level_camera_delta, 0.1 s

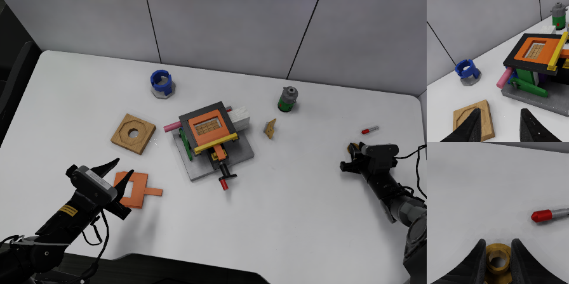R 402 848 335, -9 51 86, 100 2 9, 19. L -194 657 210, 43 43 80, 77 29 -57, 31. Camera 870, 0 92 38, 100 0 0

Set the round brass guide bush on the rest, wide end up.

R499468507499507502481 L509490501514511513529
